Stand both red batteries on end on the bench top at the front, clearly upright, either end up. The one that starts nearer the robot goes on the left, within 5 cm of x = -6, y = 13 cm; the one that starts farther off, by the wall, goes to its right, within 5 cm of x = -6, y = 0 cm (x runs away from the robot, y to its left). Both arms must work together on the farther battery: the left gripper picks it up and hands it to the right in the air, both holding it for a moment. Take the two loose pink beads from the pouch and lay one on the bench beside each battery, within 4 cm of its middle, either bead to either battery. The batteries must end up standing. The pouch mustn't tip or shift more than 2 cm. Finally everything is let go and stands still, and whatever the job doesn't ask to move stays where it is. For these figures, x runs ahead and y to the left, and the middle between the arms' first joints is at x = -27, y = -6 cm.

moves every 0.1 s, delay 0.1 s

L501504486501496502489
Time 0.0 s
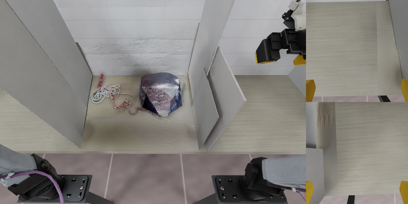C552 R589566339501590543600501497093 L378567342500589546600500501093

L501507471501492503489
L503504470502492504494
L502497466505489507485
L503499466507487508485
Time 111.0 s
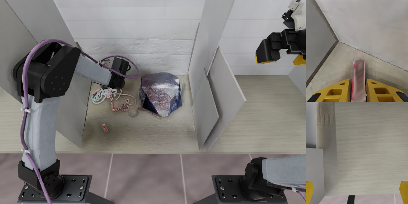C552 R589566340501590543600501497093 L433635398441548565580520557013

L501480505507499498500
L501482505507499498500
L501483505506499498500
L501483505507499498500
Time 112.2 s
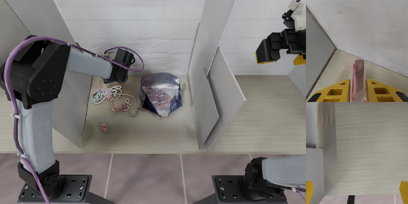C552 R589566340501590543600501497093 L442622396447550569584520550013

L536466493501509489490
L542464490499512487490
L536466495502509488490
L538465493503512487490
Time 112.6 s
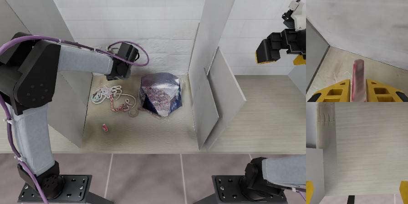C552 R589566340501590543600501497093 L450616392455555570589519542013

L538467489503514486490
L536470488503514486490
L538469484504518486490
L540473480504522486490
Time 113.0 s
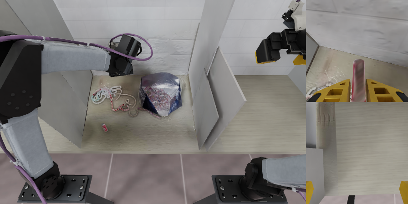C552 R589566340501590543600501497093 L458608389468559574594510532013

L542474477505526486490
L546468479509527485490
R488491498504496501493 L548463481512528484490
R475482496508493503493 L548460481514529483490
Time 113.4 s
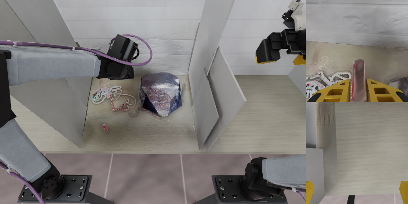C552 R589566340501590543600501497091 L466605379488563577599503512013

R477483496508493503500 L539466490513522486490
R471476493511492504490 L535466492513520487490
R469472490513491505492 L535466492514519487490
R463469490514490507495 L534466487514520487490
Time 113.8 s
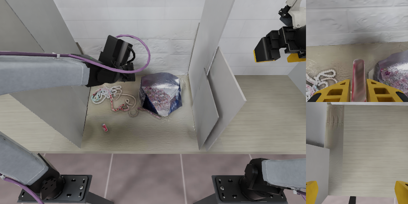C552 R583562338496588548600502504080 L472601373508560580600495494013

R461466487515489508490 L535461485515521487490
R460465486515488509492 L536457485517522486490
R463467487514488509495 L534458485517521486490
R461469487513487510491 L534458482518521486490
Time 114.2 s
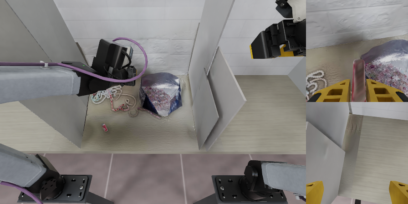C552 R572555334485581556598506518069 L478598367524554581597491478013

R459469487513485511492 L534456480518522486490
R463472489511486511500 L532456481518520486490
R461471491511485512494 L531453479519521486490
R458471493510484513494 L530451476521522485490
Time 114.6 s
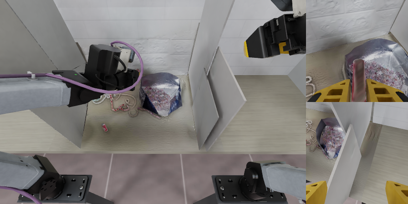C552 R561550330470575559594511533060 L482593360538547580592488463013

R462475495509485512500 L527455479519520486490
R460476496507485512495 L526452477521520486490
R457477496506483513495 L526449474522520485490
R461478497505485512500 L523453475521518486490
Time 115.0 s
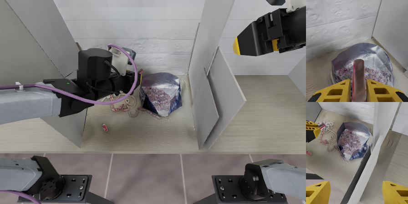C552 R548546327453569554585518550051 L487588353554535576584487447013

R459480499503484512500 L522449473522519485490
R456482498502483512500 L521447472524519485490
R459483498502484511500 L519451473522518486490
R458482494501483511493 L517449470524518485490
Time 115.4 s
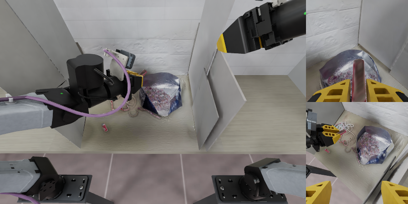C552 R538544325441566546575524561051 L490584347564525573576489436013

R456481491501482512493 L515448467525519485490
R460481491501484511500 L513451468523517486490
R459483488500483512500 L512449465524517485490
R458482486499482512500 L510448462525518484490
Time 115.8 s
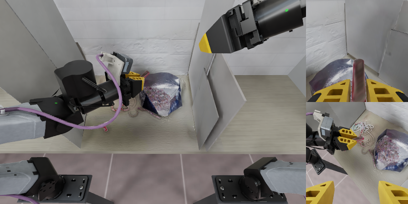C552 R527542322430563534562530572045 L492579340574513566567493426013

R461483486499483511500 L508453464524517486490
R459490488498484509494 L505451460526517485490
R459497490497485507494 L503450456527518485490
R465498492497488506500 L502455460524516486490
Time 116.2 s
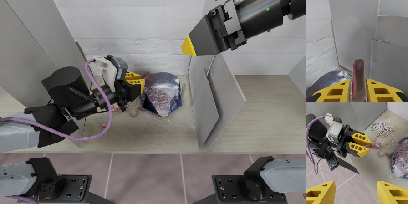C552 R516542318422560519548536580041 L493573332581500558558500419013

R470504497497490504500 L500455462524515486490
R474508499497492503500 L499459463523513486490
R475510498497492502500 L498463463522513487490
R477511499497493502500 L498464466520512488490
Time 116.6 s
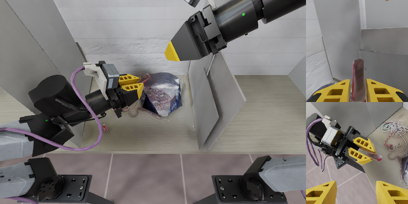C552 R508544316420560510540539583039 L493569324586488549550508414013

R480509499497495502500 L497464471518510489490
R483508499498495502500 L497467474517509489490
R484506499498496502500 L497471476515508490490
R485506499498496502500 L498474478514507491490
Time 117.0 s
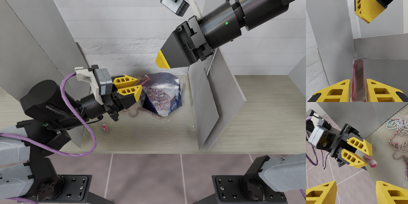C552 R504547316421561506537540584039 L492566320588481543546514412013

R485507499498496502500 L497474479513507491490
R486507499497496501500 L497474479513507491490
R486506499497496501500 L497475479513507491490
R488504500498497502500 L497476481512506492490
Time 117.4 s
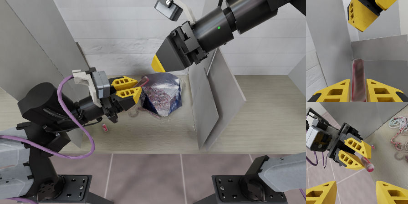C552 R502550315421562503535541584039 L492565318589478540544516412013

R490501499499497503500 L497476482511506492490
R492499499499498503500 L497476484510505492490
R493499498499498503500 L498478485509505492490
R493499498499498503500 L498478485509505492490
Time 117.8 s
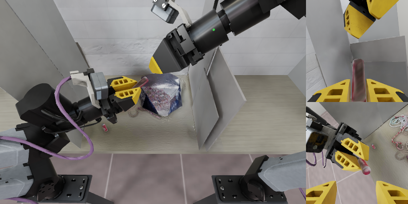C552 R501550316422562502535541584039 L492564317589477539544518412013

R493499498499498503500 L498478485509505492490
R493498498499498503500 L498479486509505493490
R493498498499498503500 L498479486509505493490
R494498498499498503500 L498479486509505493490
R494498498499498503500 L498480486509505493490
R494498498499498503500 L498479486509505493490
R494498498499498503500 L498479486509505493490
R494498498499498503500 L498479486509505493490
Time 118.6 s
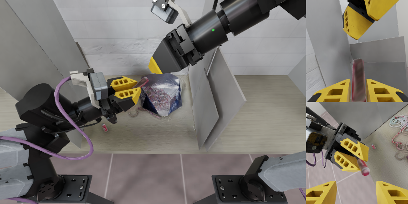C552 R501551316421562502535541584039 L492564317589477539543518412013

R494499498499498502500 L498479486509505493490
R496499498 L498479486509504493490
R497500499 L498480488508504493490
L497483491507503494490
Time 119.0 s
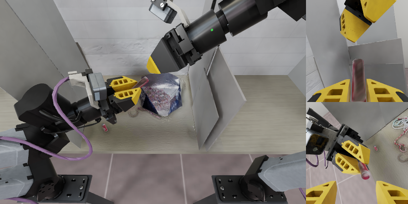C552 R500550315420560501533542585039 L492562315590475536542519411013

L497486493505502495490
L498488494505501495490
L498489494504501495490
L498489495504501495490
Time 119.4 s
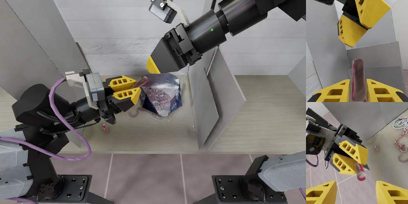C552 R500550315420560501532542585039 L492561314590473535541521411013

L498489495504501496490
L498489495504501496490
L498490495504501496490
L498490496504501496490
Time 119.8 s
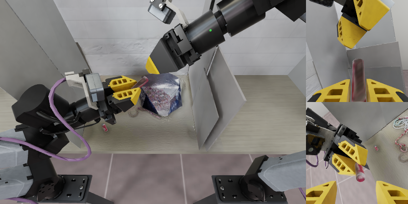C552 R500550315420560500532543584039 L492561314590473535541521411013

L498489496504501496490
R495505498 L498490496504501496490
R490509497 L498490496504501496490
R490511497 L498489496504501496490
R492510500 L498489496504501496490
R494507503502503500500 L498489495504501496490
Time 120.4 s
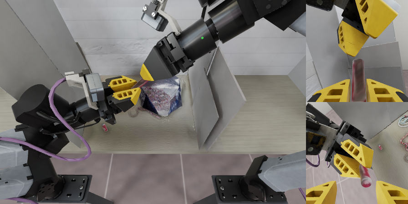C552 R496553313420560497530544584039 L492561314590473535541521411013

R495506504503503500500 L498489495504501496490
R498503504503503500500 L498490496504501496490
R498504504503503500500 L498489496504501496490
R497505503503503500500 L498489496504501496490
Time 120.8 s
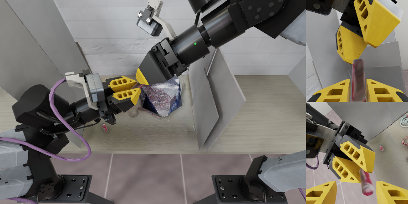C552 R494555313420560497530545584039 L492562314590473535541521411013

R496506502503503500500 L498488496504501495490
R499503503503503500500 L498488496504501495490
R501500504503503500500 L498488496504501495490
R503498505503503500500 L498489496504501496490
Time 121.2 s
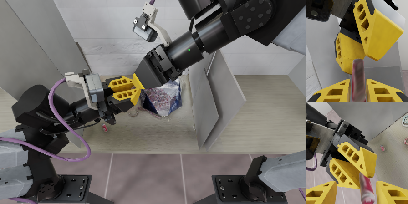C552 R492558312420560496530545584039 L492561314590472534540521411013

R504499504503503499500 L498490497503500496490
R504499504503503499500 L498490497503500496490
R504499504503503499500 L498490497503500496490
R504499504503503499500 L498490497503501496490
R504499504503503499500 L498490497503501496490
R504499504503503499500 L498491497503501496490
R504499503503503499500 L499492497503501497490
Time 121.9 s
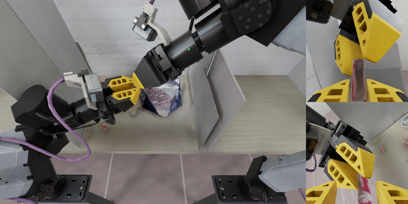C552 R492558313420560497531545584039 L492561314590471534540521411013

R503498501 L499493497503501497490
R503498500 L499493497502501497490
R503497499 L499493498502500497490
R503497499 L499494498502500498490
